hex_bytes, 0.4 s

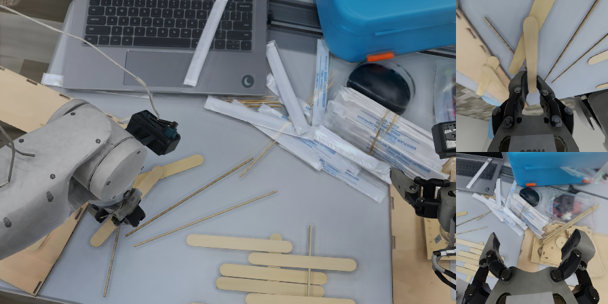R 270 879 334, -12 58 81, 99 0 14, 126. L -152 1010 309, -1 100 0, 78 1 -62, 16. Camera 1023, 0 93 37, 100 0 0

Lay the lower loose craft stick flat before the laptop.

8008008008008008000007FA7FF73A8017F9800ED0
